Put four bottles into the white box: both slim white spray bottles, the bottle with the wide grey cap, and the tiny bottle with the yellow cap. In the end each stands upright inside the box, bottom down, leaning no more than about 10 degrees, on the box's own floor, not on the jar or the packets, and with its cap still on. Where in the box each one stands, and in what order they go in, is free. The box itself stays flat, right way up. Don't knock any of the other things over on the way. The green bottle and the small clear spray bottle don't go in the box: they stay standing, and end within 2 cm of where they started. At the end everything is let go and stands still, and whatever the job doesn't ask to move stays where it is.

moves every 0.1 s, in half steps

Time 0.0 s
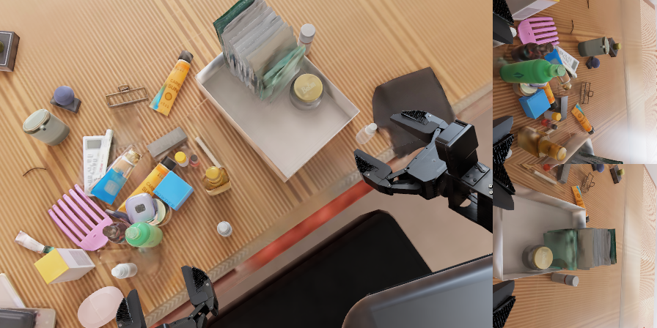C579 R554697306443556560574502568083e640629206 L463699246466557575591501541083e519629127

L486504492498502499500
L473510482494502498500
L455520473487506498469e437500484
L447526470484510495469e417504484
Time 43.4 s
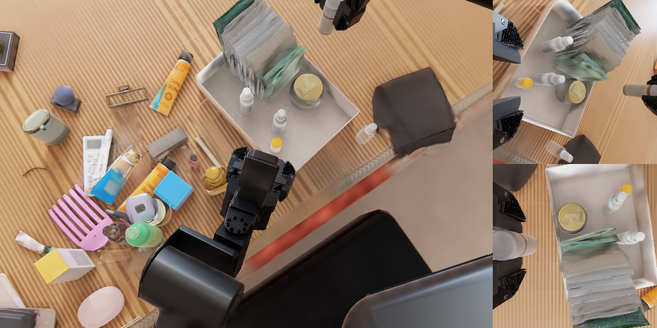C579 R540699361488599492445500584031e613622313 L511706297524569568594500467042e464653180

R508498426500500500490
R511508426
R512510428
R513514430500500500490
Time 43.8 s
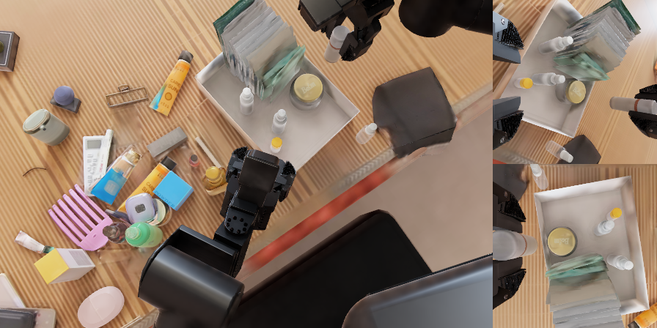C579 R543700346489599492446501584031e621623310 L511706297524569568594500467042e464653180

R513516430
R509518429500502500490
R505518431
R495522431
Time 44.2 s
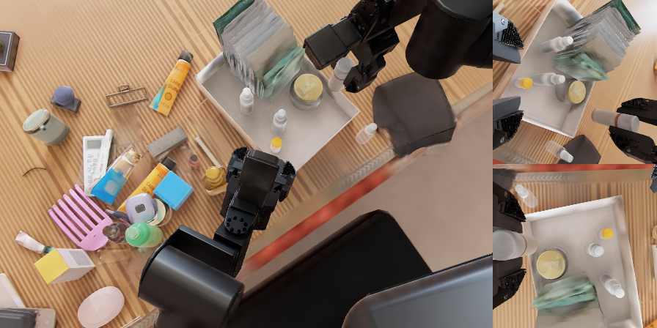C579 R545704333489599493447500585031e625626306 L511706297524569568594500467042e464653180

R489528432500502500490
R469534441
R454536455
R448542473499500502490
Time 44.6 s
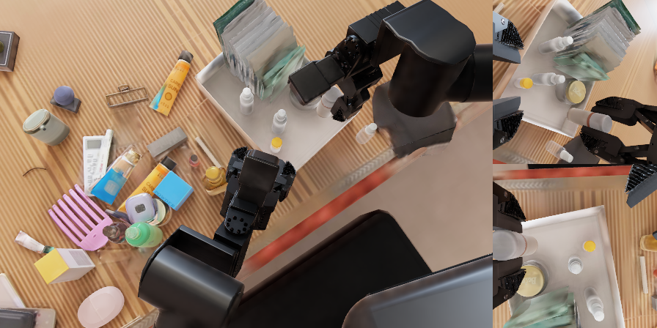C579 R538710322488599492448501585031e621632304 L511706297524569568594500467042e464653180

R450548490500504500490
R462558497
R474562498
R490542500
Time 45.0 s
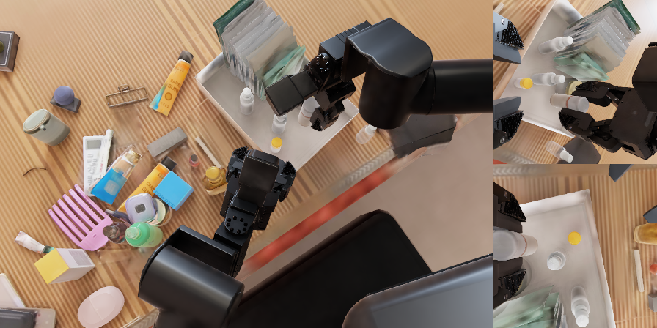C579 R531721321488599492450501586031e613638302 L511706297524569568594500467042e464653180

R498536499
R498538503
R498540499
R498534499
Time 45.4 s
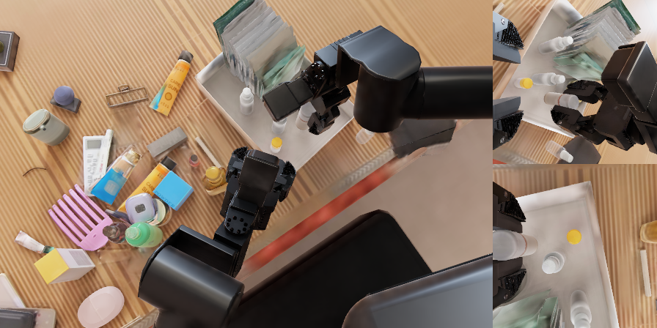C579 R531727321488599493450501586031e611640300 L511706297524569568594500467042e464653180

R498518499
R500514500
R498516499
R498518499
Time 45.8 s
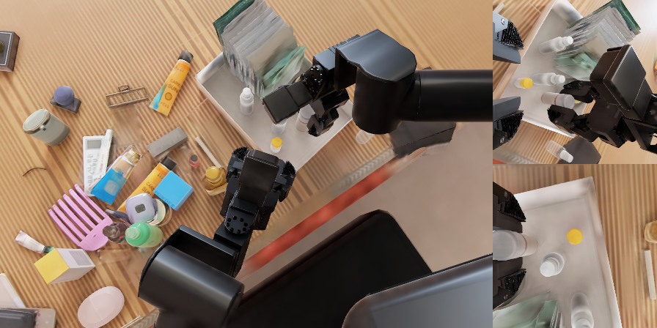C579 R531731321489599493450501586031e611641299 L511706297524569568594500467042e464653180

R498518499
R497516500
R498516499
R498512499
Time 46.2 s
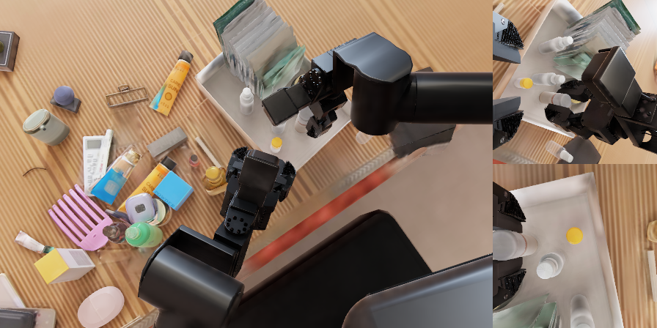C579 R531734321489599493450501586031e610642298 L511706297524569568594500467042e464653180

R498508499
R497502500
hold
hold
R497502500502500501515
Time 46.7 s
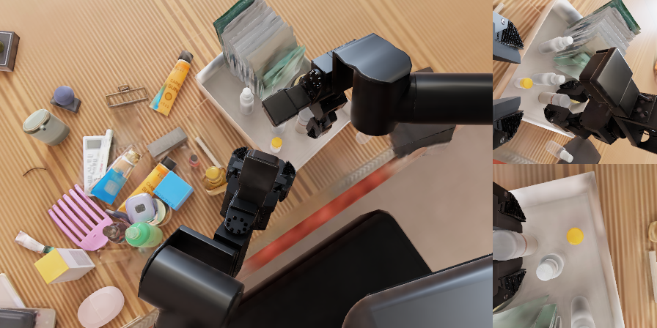C579 R531735321489599492450501586031e610642298 L511706297524569568594500467042e464653180

R497502500502500501515
R498500499500500500513
R498500499500500500506
hold
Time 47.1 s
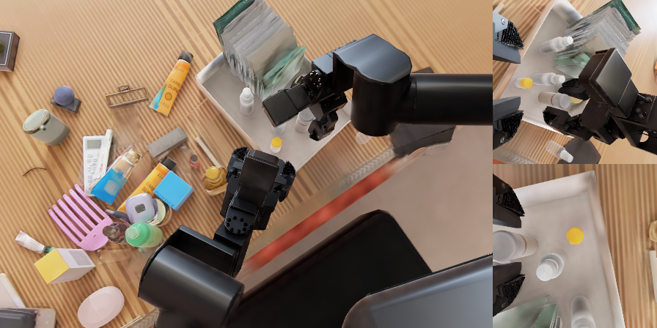C579 R531735321488599493450500587044e610642298 L511706297524569568594500467042e464653180

hold
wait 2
R499484502
R502468501
R505434506
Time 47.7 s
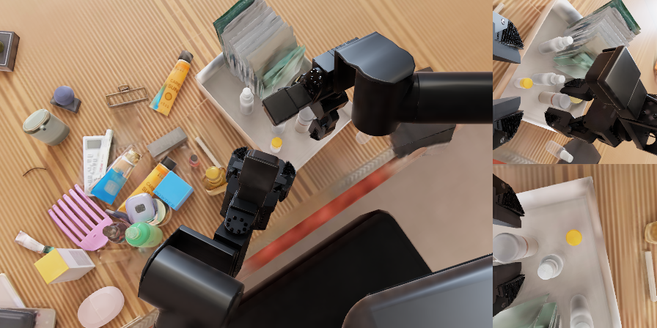C579 R531732321489599492450501587044e610641299 L511706297524569568594500467042e464653180

R508408509
R505394514
R504394511
R502422507
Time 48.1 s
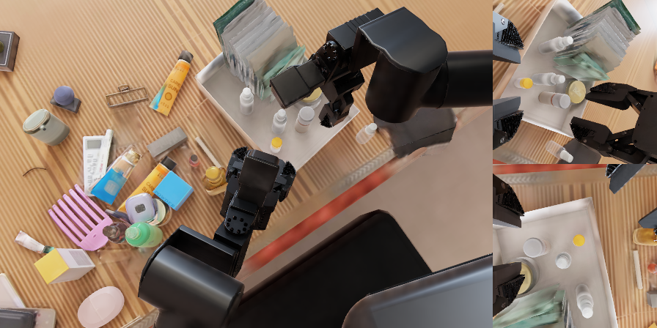C579 R533711322489599492450501587044e615634304 L511706297524569568594500467042e464653180

R501448506
R502478501
R500492503
R502500501
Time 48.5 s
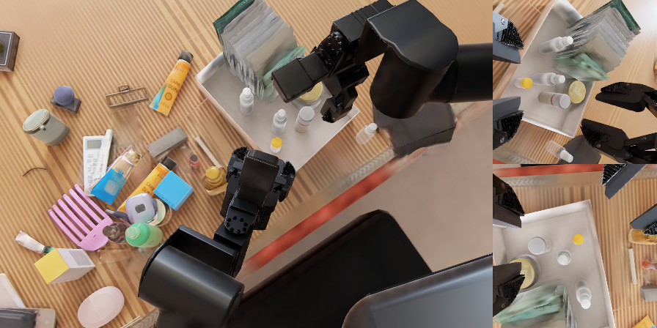C579 R533706322488599493450500587044e616632305 L511706297524569568594500467042e464653180

hold
hold
hold
hold
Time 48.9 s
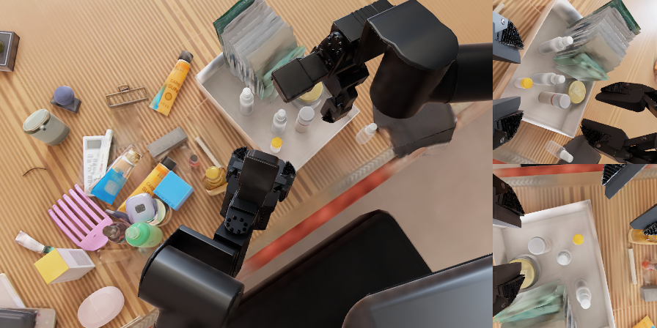C579 R533706322488599493450500587044e616632305 L511706297524569568594500467042e464653180

hold
hold
hold
hold
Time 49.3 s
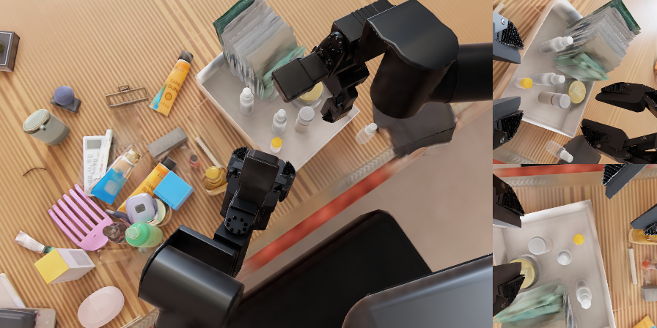C579 R533706322488599493450500587044e616632305 L511706297524569568594500467042e464653180

hold
hold
hold
hold
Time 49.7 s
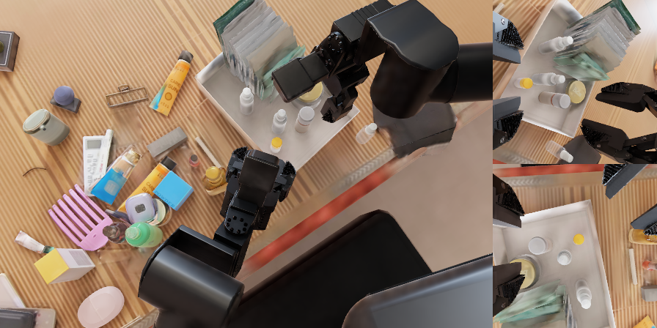C579 R533706322488599493450500587044e616632305 L511706297524569568594500467042e464653180

done
